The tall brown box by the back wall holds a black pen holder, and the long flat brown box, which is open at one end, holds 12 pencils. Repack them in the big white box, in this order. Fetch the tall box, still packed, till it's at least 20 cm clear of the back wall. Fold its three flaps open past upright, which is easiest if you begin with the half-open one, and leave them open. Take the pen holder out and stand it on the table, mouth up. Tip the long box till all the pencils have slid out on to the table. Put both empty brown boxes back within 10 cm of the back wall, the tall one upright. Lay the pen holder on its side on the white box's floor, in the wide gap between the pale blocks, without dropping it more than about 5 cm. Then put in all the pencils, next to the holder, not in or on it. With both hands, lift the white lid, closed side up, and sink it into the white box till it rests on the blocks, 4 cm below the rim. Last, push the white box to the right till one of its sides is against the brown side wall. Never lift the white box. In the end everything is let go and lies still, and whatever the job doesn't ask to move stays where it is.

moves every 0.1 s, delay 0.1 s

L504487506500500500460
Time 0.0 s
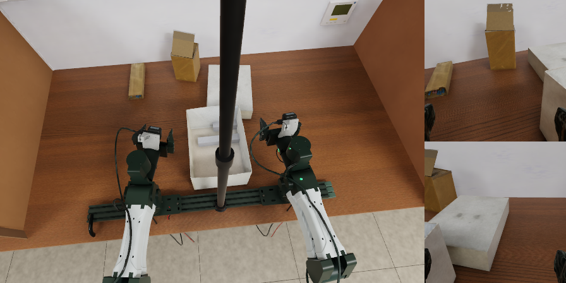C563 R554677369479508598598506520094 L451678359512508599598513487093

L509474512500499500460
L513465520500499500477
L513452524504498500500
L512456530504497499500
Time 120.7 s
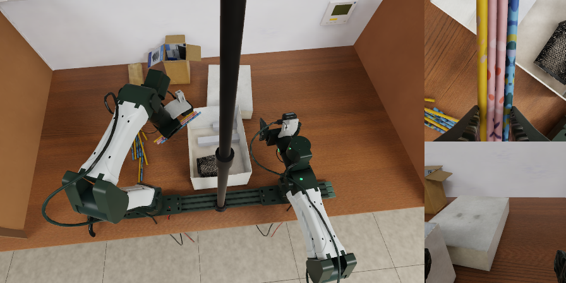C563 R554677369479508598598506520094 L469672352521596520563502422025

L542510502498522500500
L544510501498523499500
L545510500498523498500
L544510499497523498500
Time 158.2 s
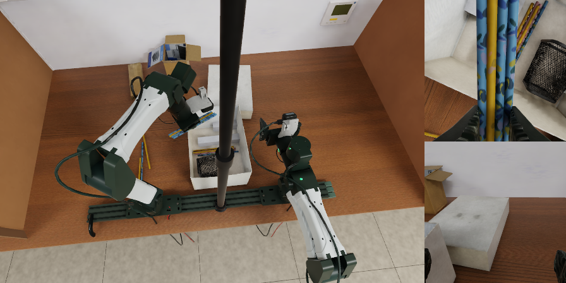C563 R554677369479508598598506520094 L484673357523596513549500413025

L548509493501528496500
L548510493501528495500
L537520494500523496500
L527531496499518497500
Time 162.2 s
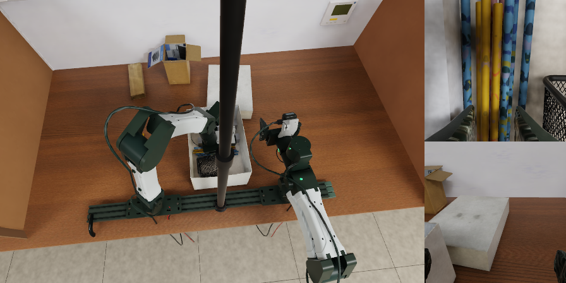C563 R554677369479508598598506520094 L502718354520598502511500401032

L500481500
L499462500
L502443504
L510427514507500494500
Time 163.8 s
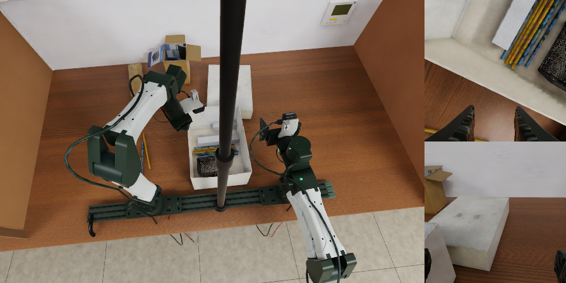C563 R554677369479508598598506520094 L472683362518598503558492419032

L465506514499475500500
L464514513498475501500
L463519512497475502500
L462522512496475503500
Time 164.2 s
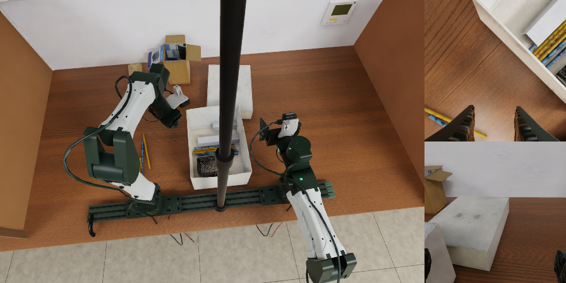C563 R554677369479508598598506520094 L461686366517598507577491436032

L462523512497474503500
L461522513497474504500
L461521512497474504500
L460521512497474504500
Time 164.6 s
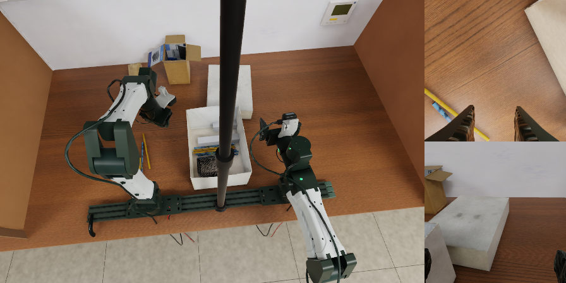C563 R554677369479508598598506520094 L451693371513599508590492458032

L460521512497473504500
L459521512497473504500
L459521512497473504500
L459520512498473504500
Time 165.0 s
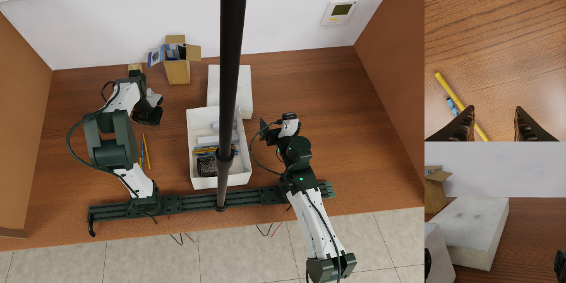C563 R554677369479508598598506520094 L440700375508599508598493483032

L459518513498473505500
L461515513499475505500
L468508512500480504500
L472504514502483504500
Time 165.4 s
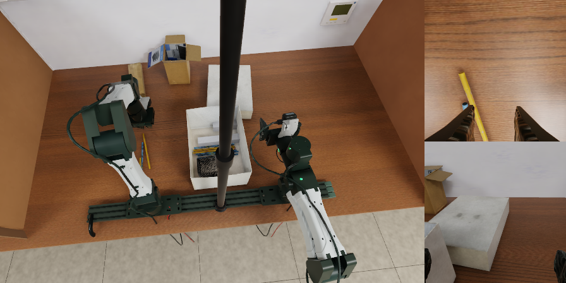C563 R554677369479508598598506520094 L430709376504600504600495508032

L475502516503485504500
L476503515503487504500
L478503513502489504500
L481499511503491503500
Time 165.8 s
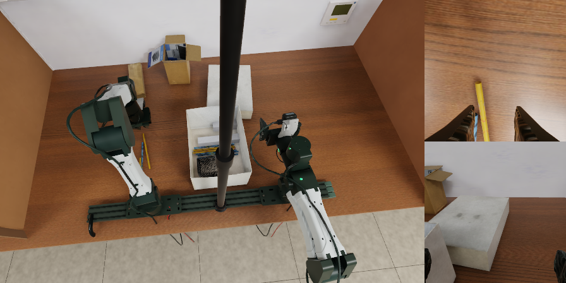C563 R554677369479508598598506520094 L425712378502600504598497521032

L485499511503494503500
L487500510503496503500
L488503508502497502500
L489504506502497502500
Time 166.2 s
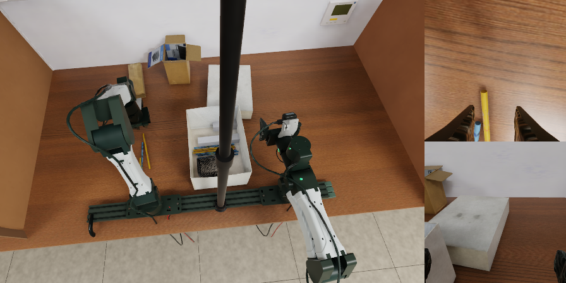C563 R554677369479508598598506520094 L424714380501600505597498525032

L489505505501498502500
L490504502501498502500
L490504500
L491502499
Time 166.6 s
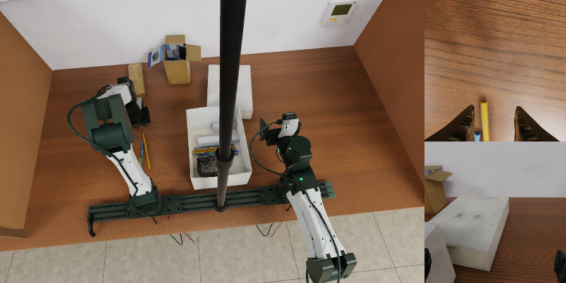C563 R554677369479508598598506520094 L423715382500600507597498525032

L491502497
L491502497
L491502497
L492501498
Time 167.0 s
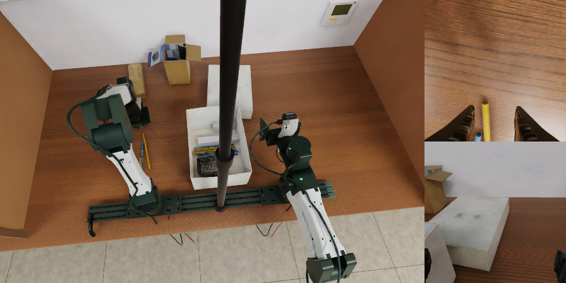C563 R554677369479508598598506520094 L422715381500600508597498526032

L495501499
L498501500
hold
hold
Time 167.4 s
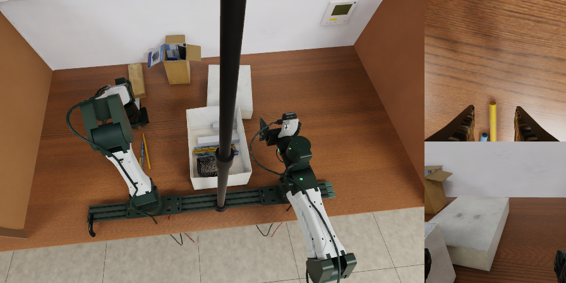C563 R554677369479508598598506520094 L421716381499600507596500527032

hold
hold
L499504501500500500475
L499509502500500500475
L498513501499500500489
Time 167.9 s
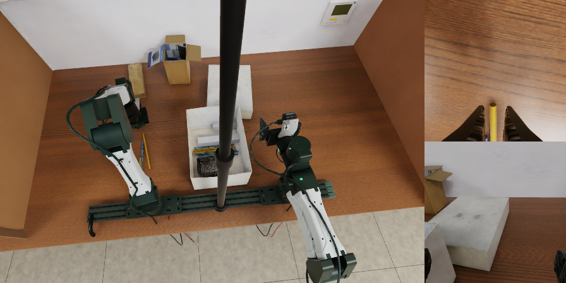C563 R554677369479508598598506520094 L421716382498600507596500527012

L498515499
L499515498
L500515498
L500510497
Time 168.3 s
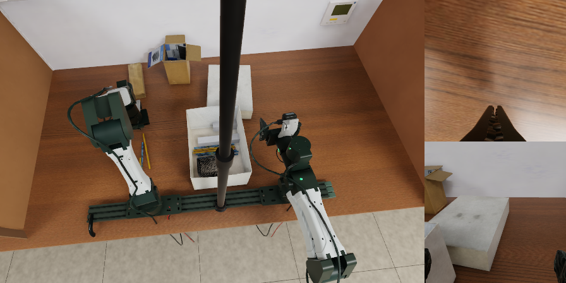C563 R554677369479508598598506520094 L420721382498600507596500528004

L501505497
L502501493
L503501489
L506500482
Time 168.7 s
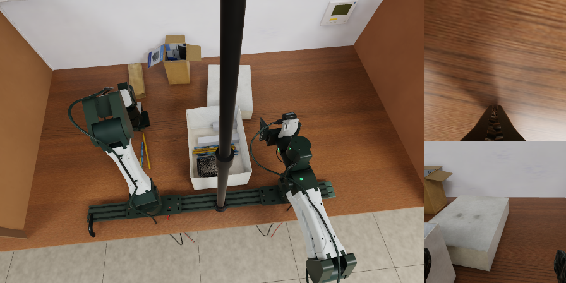C563 R554677369479508598598506520094 L420723381498600506596500528004

L508497478
L510498472
L511498471
L511498471
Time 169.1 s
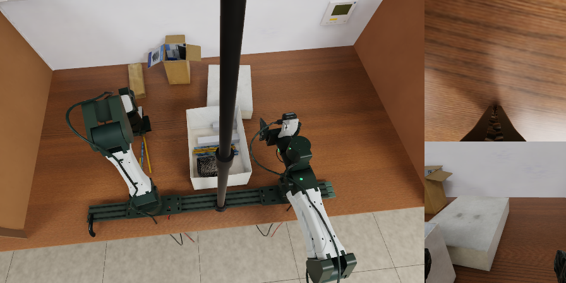C563 R554677369479508598598506520094 L422723375498600507596500528004

L511498471
L511498472
L511498472
L511498472
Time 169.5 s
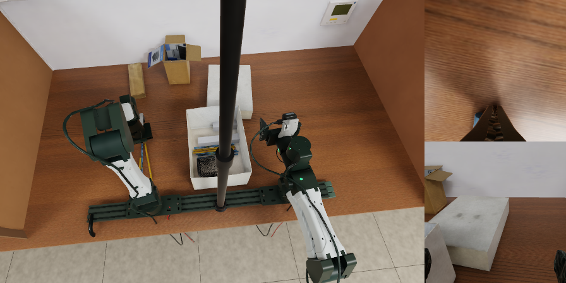C563 R554677369479508598598506520094 L425723366498600507596500528004

L512498473
L512498473
L513498473
L510498482
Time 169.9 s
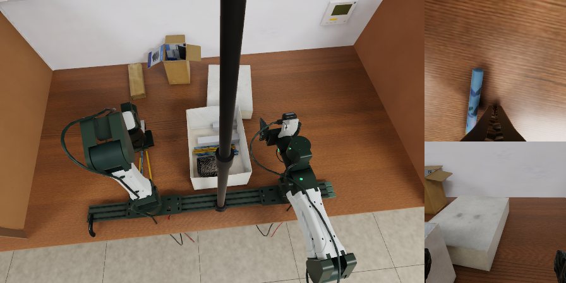C563 R554677369479508598598506520094 L427723357498600506596500528004

L508498491
L502489507501503500500
L498480518501505500500
L491479533502508500500
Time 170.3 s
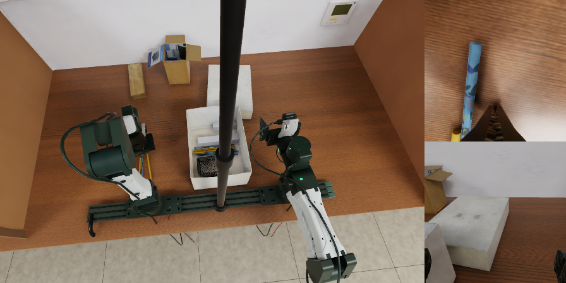C563 R554677369479508598598506520094 L428723354499600504596500528004

L484483546504511500500
L484492545503512500500
L484497538501512500500
L490503527502510500500
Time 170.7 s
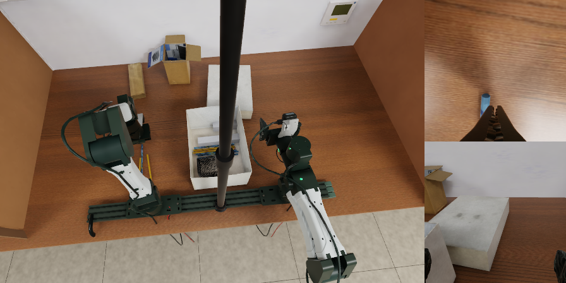C563 R554677369479508598598506520094 L423721366498600506598501520004

L495507517502508500500
L498504510502505499500
L499499509502503499500
L500497503502502499500
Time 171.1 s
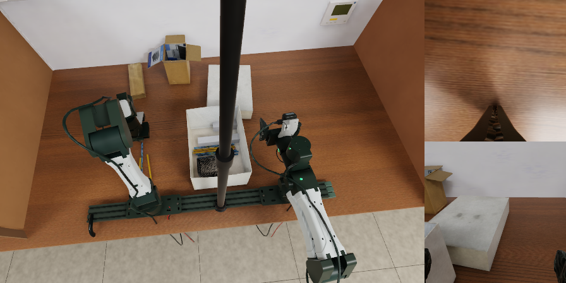C563 R554677369479508598598506520094 L422724369499600505599501514004

L500497499
L501497491
L501497484
L503498477
